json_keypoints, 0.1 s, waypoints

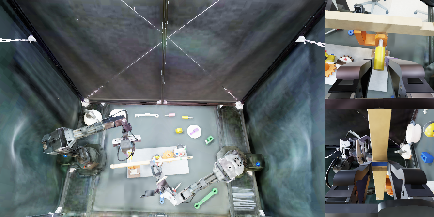R -58 56 238, 80 60 0, 0 1 -100, 24. L -6 180 214, -66 -11 -74, -21 98 4, 17. Camera -232 12 1256, 45 -1 -90, 1 -100 2
{"right": {"points": [-154.3, -15.7, 237.6, -58.1, 55.9, 260.0, -58.3, 56.4, 216.3]}, "left": {"points": [73.6, 193.3, 302.3, -9.9, 197.8, 214.3, -2.3, 161.6, 213.0]}}

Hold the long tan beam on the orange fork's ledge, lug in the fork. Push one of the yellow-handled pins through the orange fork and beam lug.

{"right": {"points": [-152.8, -13.1, 237.7, -56.2, 58.0, 248.2, -56.3, 58.4, 228.1]}, "left": {"points": [76.0, 193.9, 294.1, -11.4, 194.7, 210.4, -4.9, 164.6, 209.0]}}
